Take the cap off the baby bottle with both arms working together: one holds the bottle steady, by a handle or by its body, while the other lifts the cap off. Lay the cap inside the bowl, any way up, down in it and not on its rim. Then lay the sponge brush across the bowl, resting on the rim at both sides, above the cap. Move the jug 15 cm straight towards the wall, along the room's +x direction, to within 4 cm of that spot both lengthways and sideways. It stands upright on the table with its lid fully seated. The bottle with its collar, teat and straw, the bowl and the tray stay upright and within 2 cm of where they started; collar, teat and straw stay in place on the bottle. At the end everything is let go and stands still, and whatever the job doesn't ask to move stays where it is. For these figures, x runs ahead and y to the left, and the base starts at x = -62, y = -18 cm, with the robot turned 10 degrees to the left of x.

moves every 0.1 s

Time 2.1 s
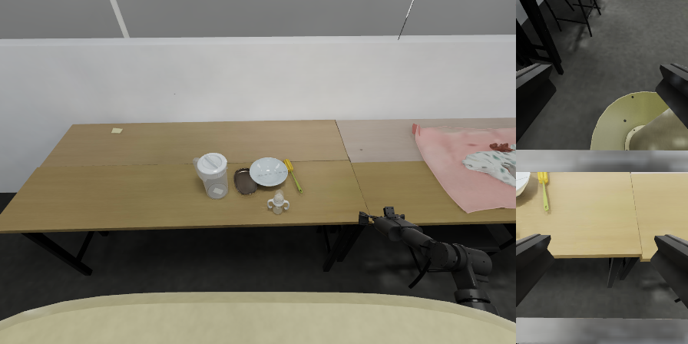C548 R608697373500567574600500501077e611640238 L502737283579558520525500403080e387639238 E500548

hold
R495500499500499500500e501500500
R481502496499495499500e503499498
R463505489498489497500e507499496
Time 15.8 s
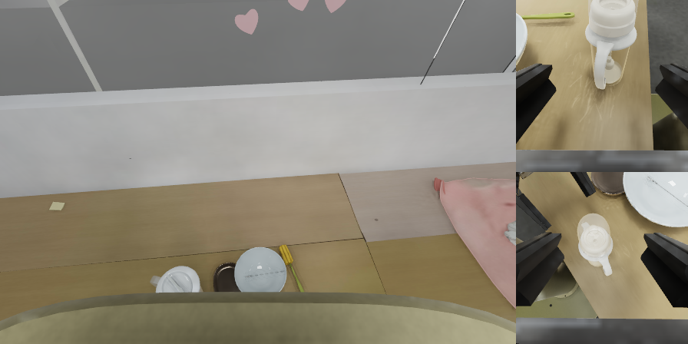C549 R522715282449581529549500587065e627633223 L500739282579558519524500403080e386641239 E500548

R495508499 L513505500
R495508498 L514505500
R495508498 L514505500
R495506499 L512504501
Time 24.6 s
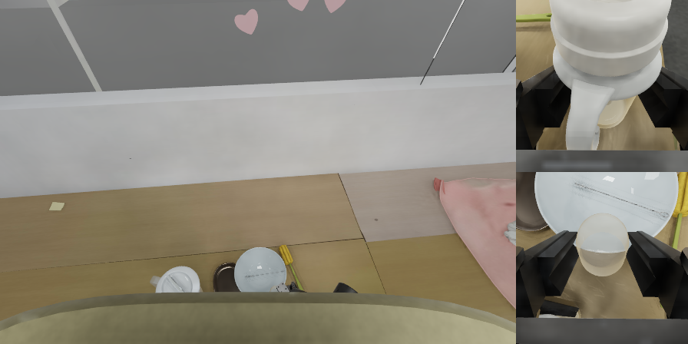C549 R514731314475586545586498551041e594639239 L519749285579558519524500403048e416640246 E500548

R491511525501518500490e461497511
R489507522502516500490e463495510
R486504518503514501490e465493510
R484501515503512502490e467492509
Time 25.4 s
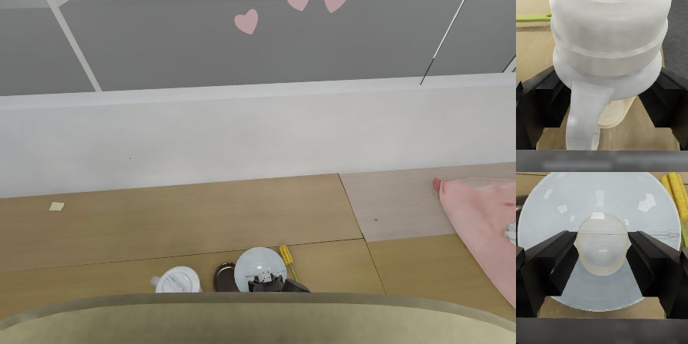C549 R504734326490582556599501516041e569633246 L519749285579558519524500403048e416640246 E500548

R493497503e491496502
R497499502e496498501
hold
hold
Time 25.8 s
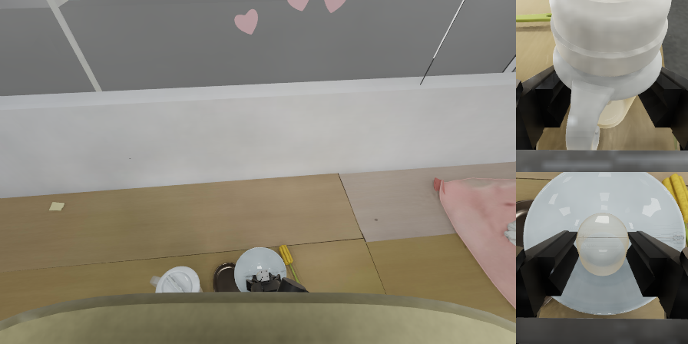C549 R502734327490582556599501516041e567633246 L519749285579558519524500403048e416640246 E500548

hold
hold
R500504501501501499490 L500500500500500500531
R500509501 L500500500500500500531
R499511500 L499499499500500500526
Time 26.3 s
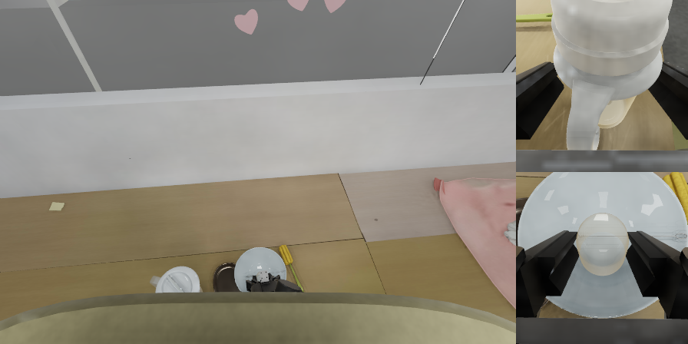C549 R502736327492582557599500515041e564631248 L519748285579558520524500403073e416640245 E500548

R499511501 L498498499500500500508
R499510501 L494496499
R499509501 L490494497
R499509502 L488492497
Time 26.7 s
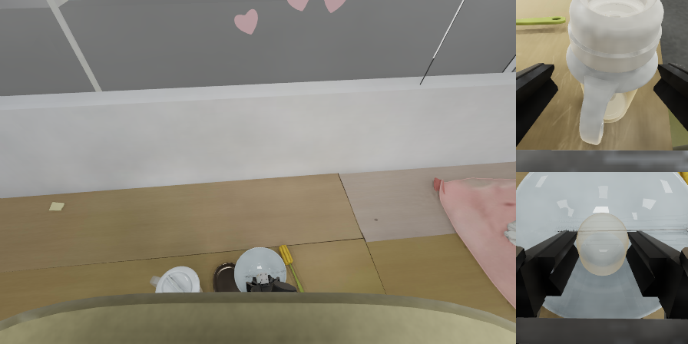C549 R502741327492582557599500514041e561629251 L516746285580557520524500403077e410641242 E500548

R499509502 L488493496
R499510501 L488493497
R499510501 L488493496
R498507502 L490494497
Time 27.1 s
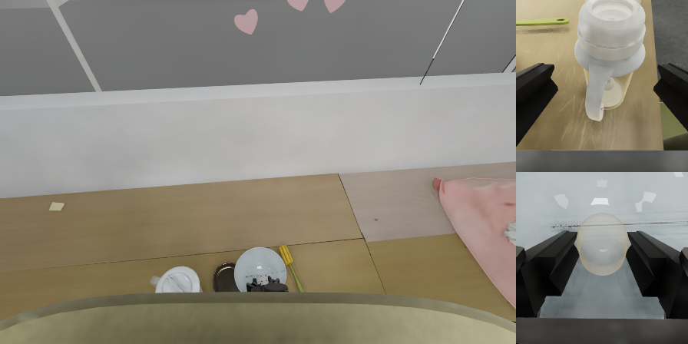C549 R502745328492582557599500514041e555625256 L511743284579557520524500403077e400642239 E500548

R498505503 L491495497
R500506502 L491496497
R500505502 L491497497
R500504502 L493497498
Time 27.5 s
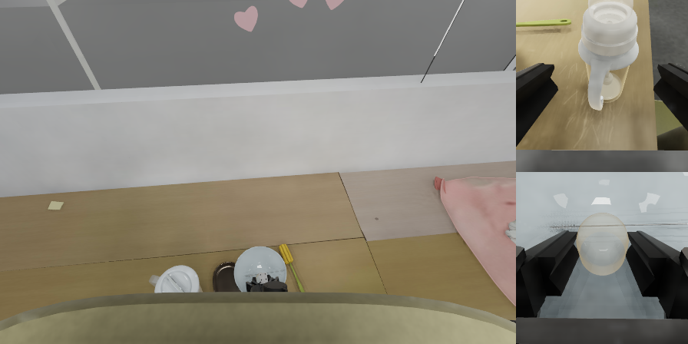C549 R496746325491581557599500516041e550626254 L502740279579557521525500403077e388643232 E500548

R500504502 L493498498
R499503502 L494497498
R499504501 L494499498
R500503501 L495498499
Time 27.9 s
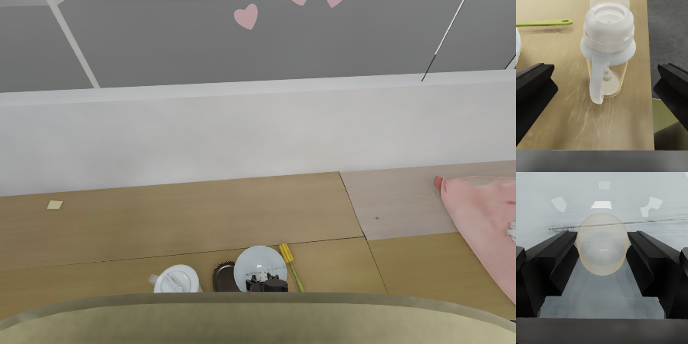C549 R496746326491581558599500516041e549626254 L500737278579557521525500403077e383643232 E500548

R500503501 L496499499
R500503501 L496498499
R500503502 L497498498
R500503501 L497499499
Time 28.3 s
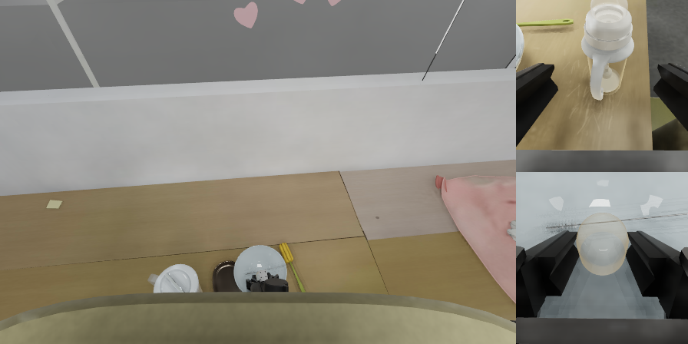C548 R501744332491581558599500515041e554624258 L503733283579558520524500403077e384640238 E500548

L497499499
R500502500 L497499499
R500502501 L498500500
R500502500 L498501500
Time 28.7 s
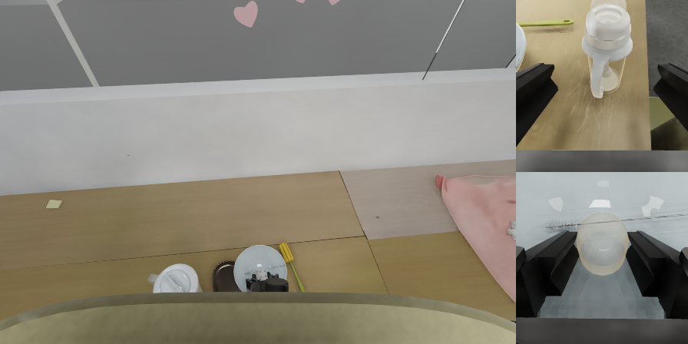C548 R501744332491581558599500515041e554624258 L502732282579557520524500403077e383640238 E500548

R500501500 L498499499
R500502500 L497499499
L497499499
R500502500 L497499499
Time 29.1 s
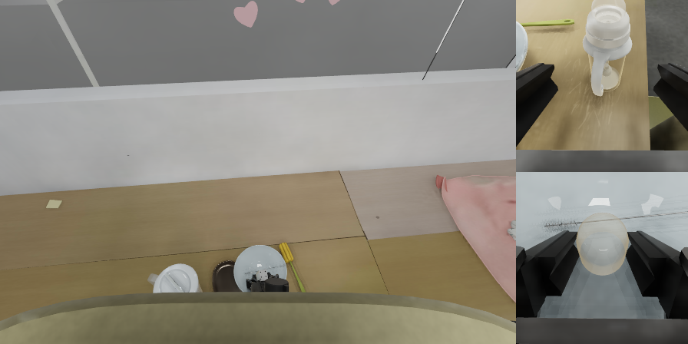C548 R501744332491581558599500515041e554624258 L501731282579557520524501403077e381640238 E500548

R499502500 L497499499
R500502500 L497500499
hold
hold
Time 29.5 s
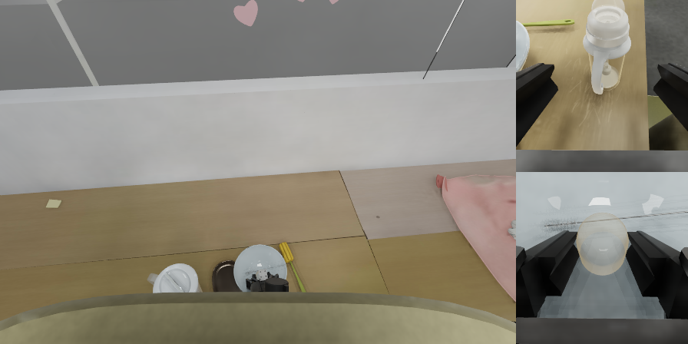C548 R501744332492581558599500515041e554624258 L500730282579558520524501403077e379639238 E500548

hold
hold
R500501500501500500516
R500501500501500500516
R499501500500500500514
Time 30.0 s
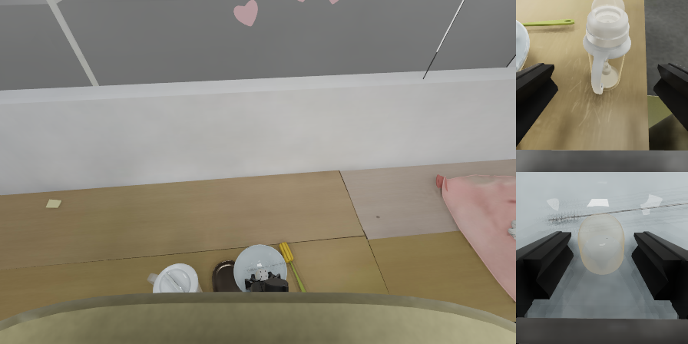C548 R501744332491581558599500515053e554624258 L500730282579558520524501403077e379639238 E500548

R499501500500500500505
hold
hold
hold
R500495499
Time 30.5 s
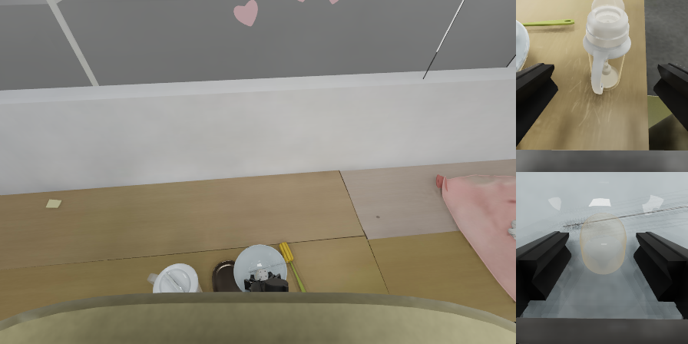C548 R501743332491581558599500515054e554624257 L500730282579558520524501403077e379639238 E500548

R500489498
R501488496
R501488496
R501490496
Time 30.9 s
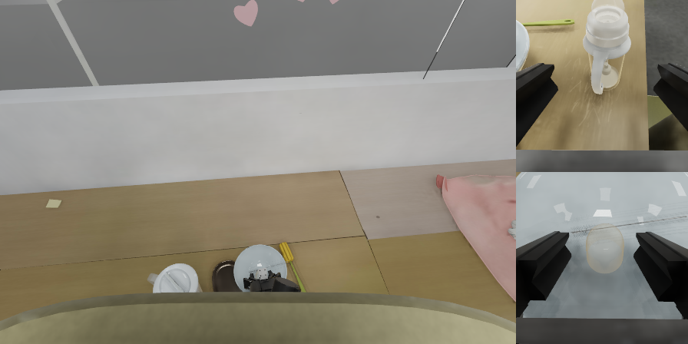C548 R501737331491581558599500515054e560630249 L500730282579558520524501403077e379639238 E500548

R501489496e514508494
R501488496e516508496
R501487498
R501488497499499501500
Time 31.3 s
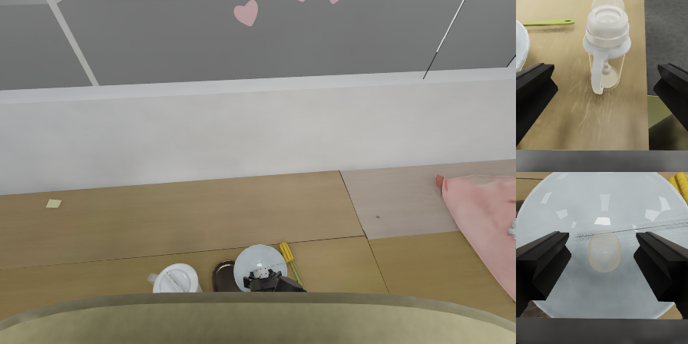C548 R501731330491581558599500515054e565632247 L500730282579558520524501403077e379639238 E500548

R500489497
R501495498
hold
hold
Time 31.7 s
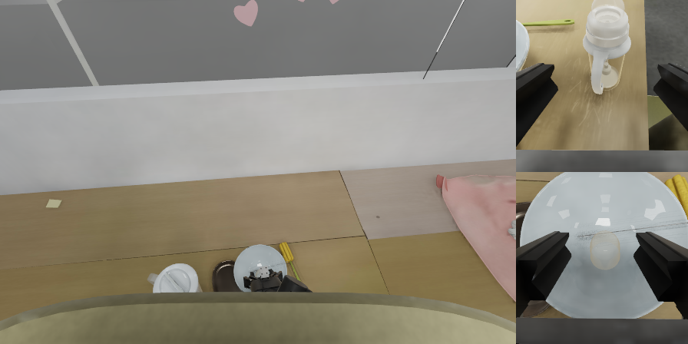C548 R501729329490581558599501515054e567633246 L500730282579558520524501403077e379639238 E500548

hold
R501501500e501501500
R502501503501499501500e506502504
R503500507e513504509
R505499509500497502500e519504515
R508499510499496503500e527505518
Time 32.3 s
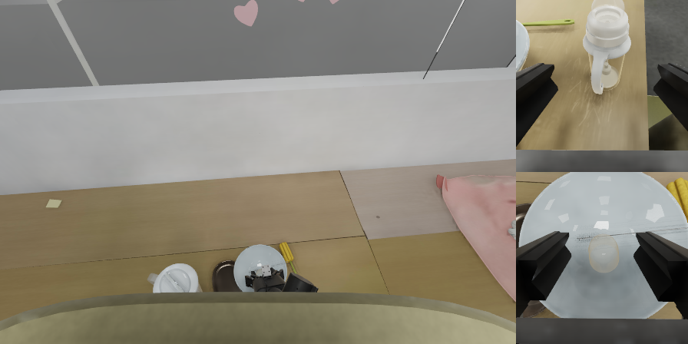C548 R503729331486581557598504519054e574634250 L500730282579558520524501403077e379639238 E500548

R511501509499496503500e531504521
R514501508498495502500e534501525
R518502504496494502500e538499527
R523504501495495502500e541496528
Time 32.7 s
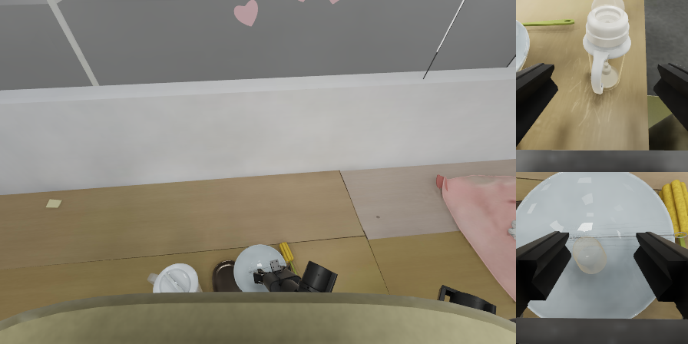C548 R509730333478583552596509526054e589634260 L500730282579558520524501403077e379639238 E500548

R529506497494495501500e543492528
R532505493493495500500e543489528
R536505489492496499500e542485526
R539505487491497499500e540483523
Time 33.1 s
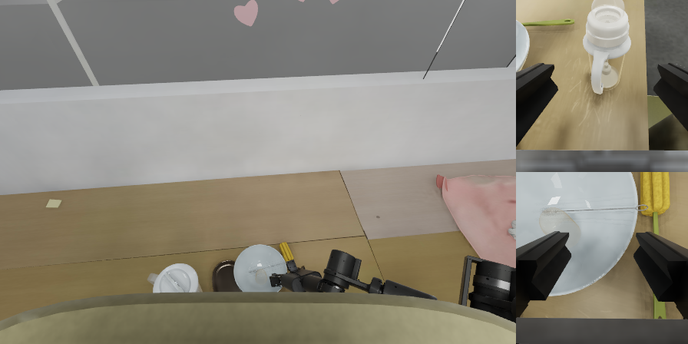C548 R522732329475588541594512532054e606629271 L500730282579558520524501403077e379639238 E500548

R541504486491498499500e539482520
R539502485492498499500e534482517
R536502485492499498500e529483514
R532501488493501498500e523485510
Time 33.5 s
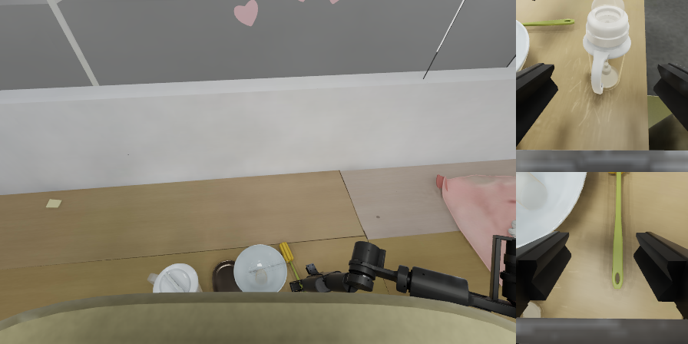C548 R538733322476593529593514533054e620622278 L500730282579558520524501403077e379639238 E500548

R523500491495501499500e517489507
R513500494e510493504
R505500498e504498502
hold
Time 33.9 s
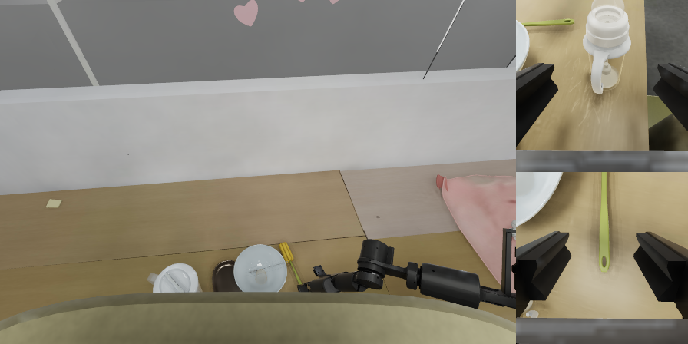C548 R543733320477594526594514532054e624619280 L500730282579558520524501403077e379639238 E500548

hold
hold
hold
R499506502499500500478
R498512504499499500478
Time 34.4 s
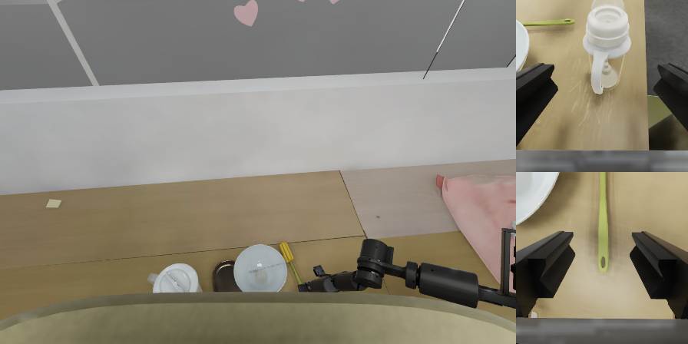C548 R543734320477594525594515532039e623619280 L500730282579558520524501403077e379639238 E500548

R497513504500499500485
R497513504
R497513504
R498508502
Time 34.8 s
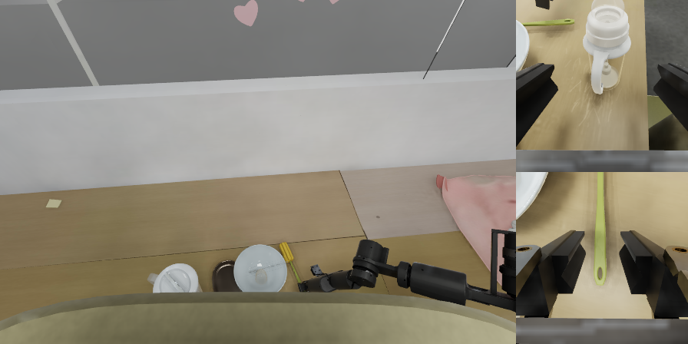C548 R542739323477594525593514533030e619620280 L500730282579558520524501403077e379639238 E500548

R497508501
R497512503
R496514503
R496514503
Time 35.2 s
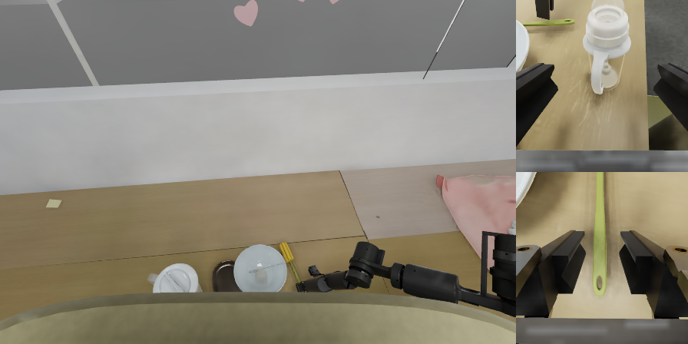C548 R541743324477594525593514533030e616622280 L500730282579558520524501403077e379639238 E500548

R496513503
R497510502
R497509501
R497510502
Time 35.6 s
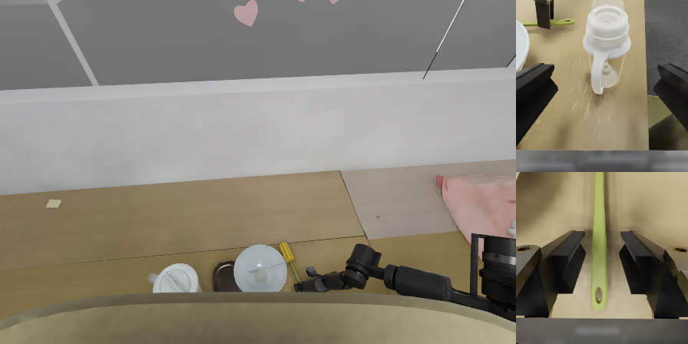C548 R540748325477594525593514533030e611623279 L500730282579558520524501403077e379639238 E500548

R497507502
R498504501
R499502500500500500478
R500501499500500500478
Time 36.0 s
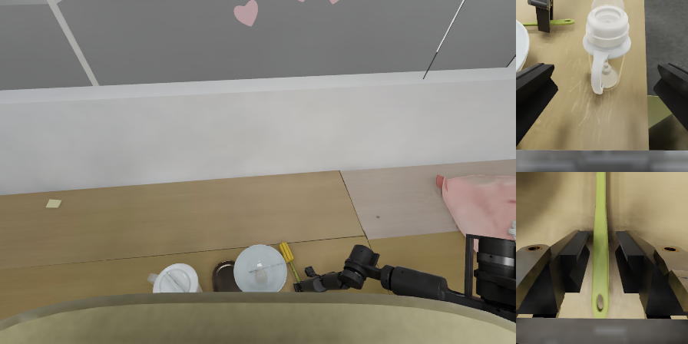C548 R539750325477594525593514533016e609624279 L500730282579558520524501403077e379639238 E500548

R500501500500500500486
hold
hold
hold
R501495500
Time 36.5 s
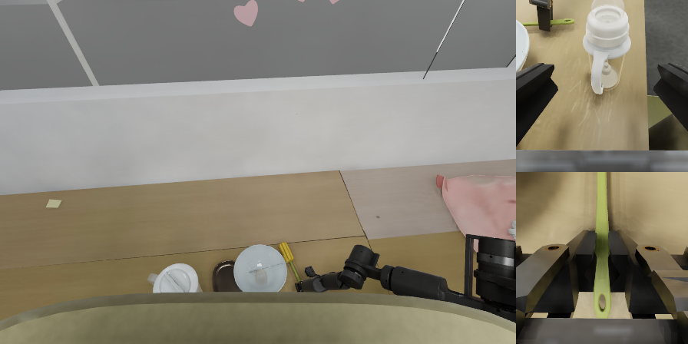C548 R539750326477594525593514533009e609624279 L500730282579558520524501403077e379639238 E500548

R503489500
R503487501
R503487502
R503487502
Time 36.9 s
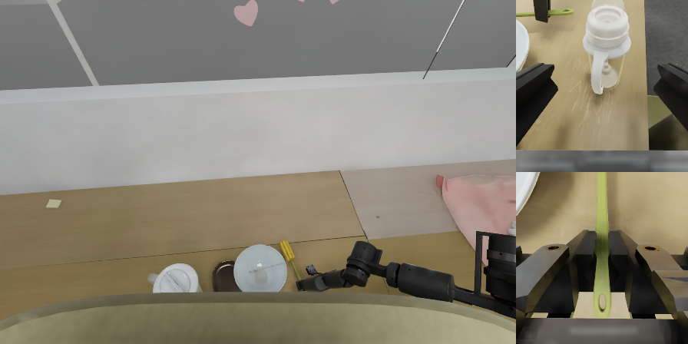C548 R539744325476594525593515532009e614622280 L500730282579558520524501403077e379639238 E500548

R504487502
R504489501
R502489501
R501487501
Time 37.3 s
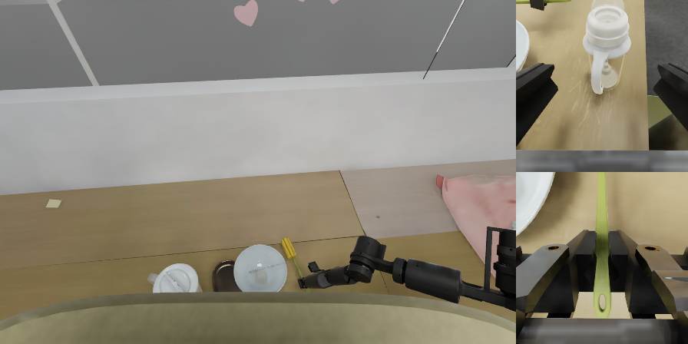C548 R540739325476594525593515532009e617620281 L500730282579558520524501403077e379639238 E500548

R500487501
R500487500
R501487500
R501487501
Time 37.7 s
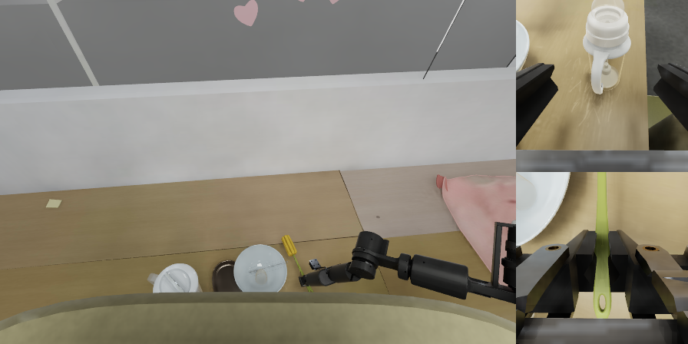C548 R540732325476594525593515532009e620618283 L500730282579558520524501403077e379639238 E500548

R501489501
R500495500
hold
hold
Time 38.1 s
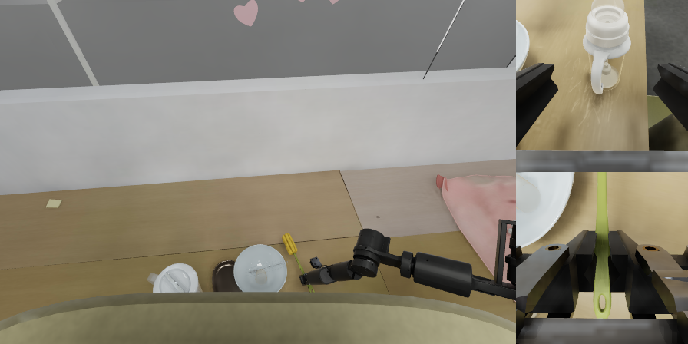C548 R541730325476594525593515533009e620618283 L500730282579558520524501403077e379639238 E500548

hold
R491502501e492504499
R469505501502502500500e472515495
R443507500504505501500e450524488
R428505494505506501500e435526480
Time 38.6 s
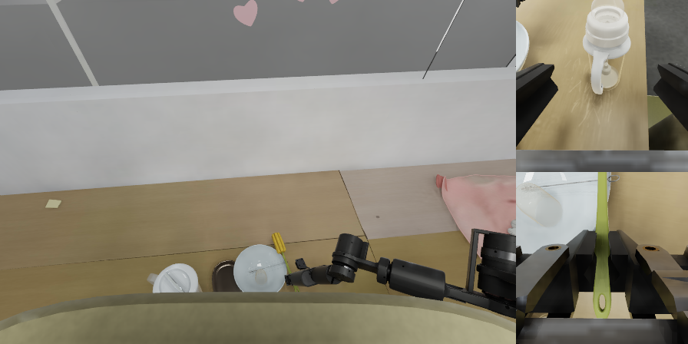C548 R525732326478593530595514528009e607623280 L500730282579558520524501403077e379639238 E500548

R425499488504507501500e431521476
R435495485502507502500e440514477
R458495487501504502500e462507484
R483498494e485502493
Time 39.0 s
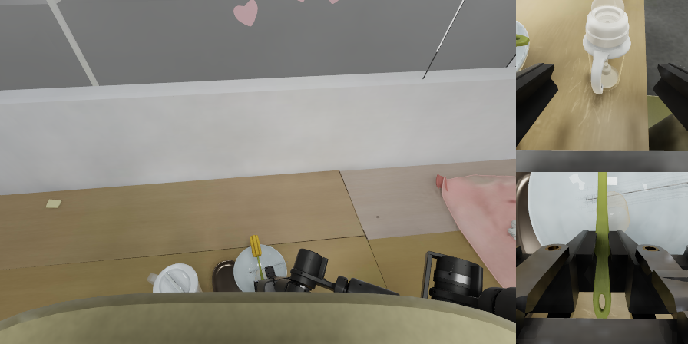C548 R503731321478591535597515521009e586629272 L500730282579558520524501403077e379639238 E500548

R497500499
hold
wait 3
R500503500
R501505499
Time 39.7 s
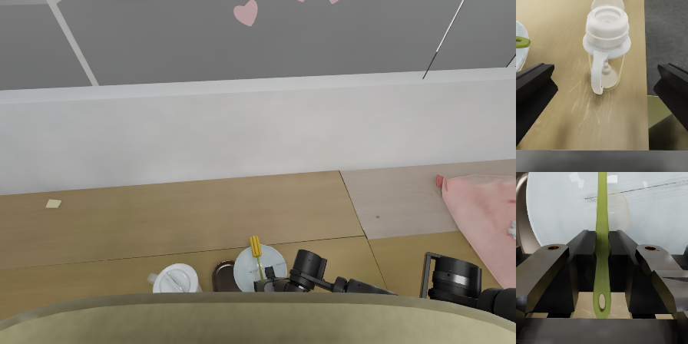C548 R503731321479591535597515520009e585629272 L500730282579558520524501403077e379639238 E500548

R501505499
R501505500
R501504500
R500503500500501499500
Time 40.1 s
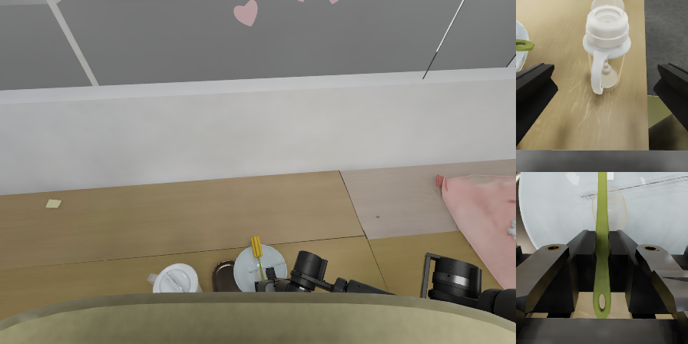C548 R503733321479591535597515520009e585629271 L500730282579558520524501403077e379639238 E500548

R500504500
R500504500
R500504500
R500504500
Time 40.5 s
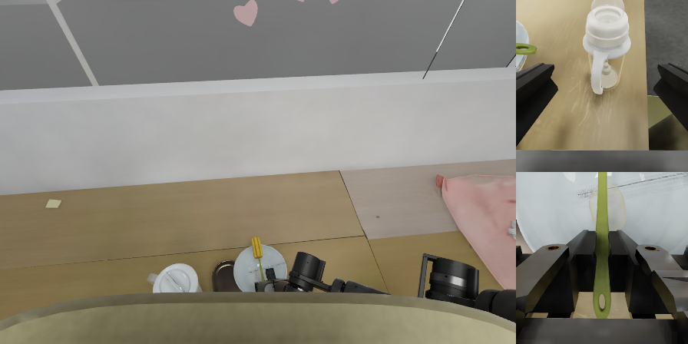C548 R504735321480592535597514519009e584629271 L500730282579558520524501403077e379639238 E500548

R501503500
R501503500
R500504500
R500504500
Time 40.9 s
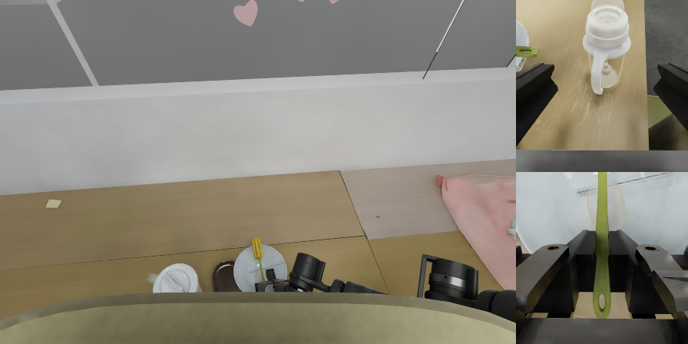C548 R504736321480592535597514519009e584629271 L500730282579558520524501403077e379639238 E500548

R500503500
hold
hold
hold
hold
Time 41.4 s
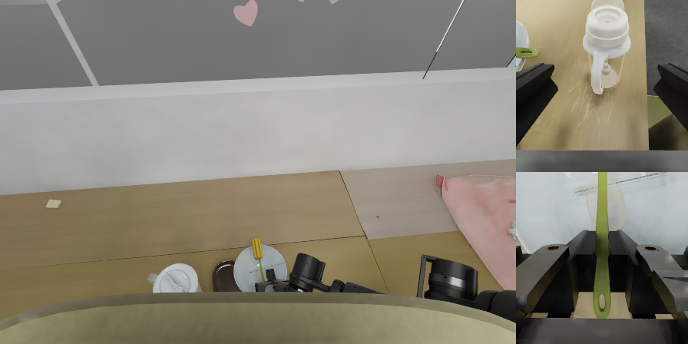C548 R504736321480592535597514519009e583629271 L500730282579558520524501403077e379639238 E500548

R499500500500500500526
R499500500500500500526
R500501500500500500519
R500501500500500500505
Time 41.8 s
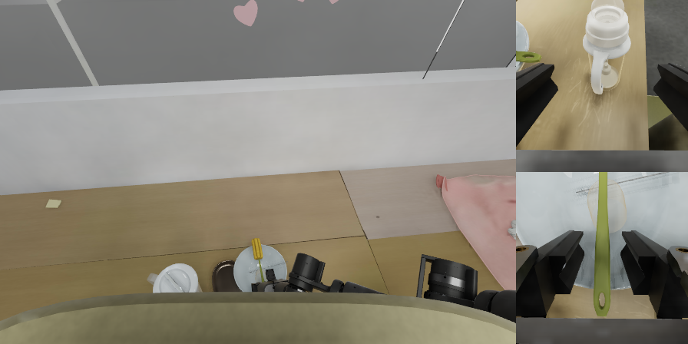C548 R504736321480592535597514519033e583629271 L500730282579558520524501403077e379639238 E500548

hold
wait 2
R501495498
R502489496
R502487496500500501500
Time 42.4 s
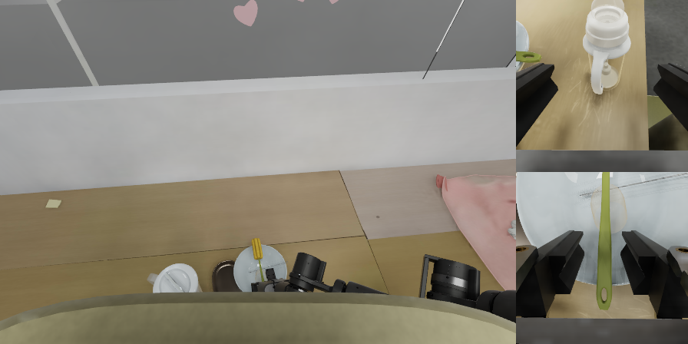C548 R504733321479591535597514520033e585629271 L500730282579558520524501403077e379639238 E500548

R503492497
R503492496500500500540
R503489495500500500540
R503488495500500500534
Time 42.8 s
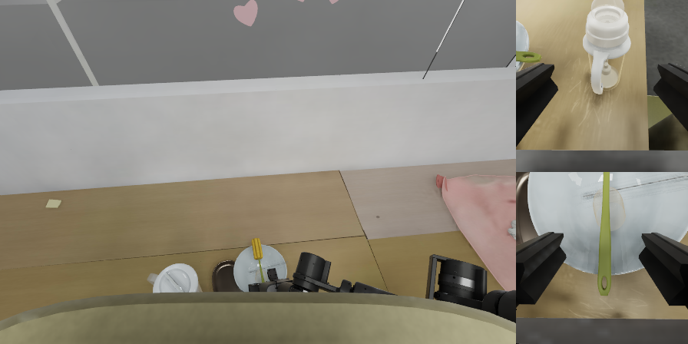C548 R505728319479591535597515520067e589630271 L500730282579558520524501403077e379639238 E500548

R504489496500500500516
R504489496499500500507
R503488495
R503488495
